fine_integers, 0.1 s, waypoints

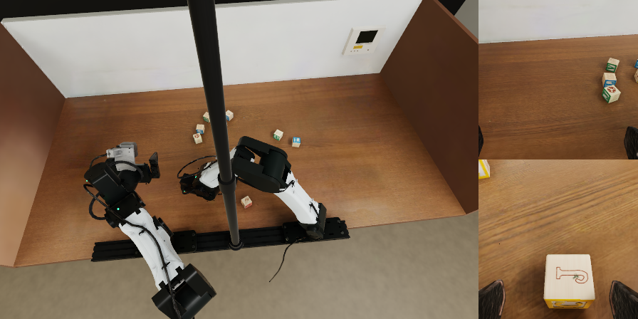R 271 16 33, 76 -41 -50, -48 -87 -3, 69. L 237 296 212, 94 -8 -32, -9 -100 -1, 100. Camera -196 8 865, 51 -3 -86, -9 -100 -1
27109,1564,3310,24571,-6556,14266,6940,23737,29553,21220,25199,-1228,18020,10020

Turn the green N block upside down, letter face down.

27995,65,1914,24346,-6400,13951,6926,23710,29542,21273,25216,-1188,17982,10020
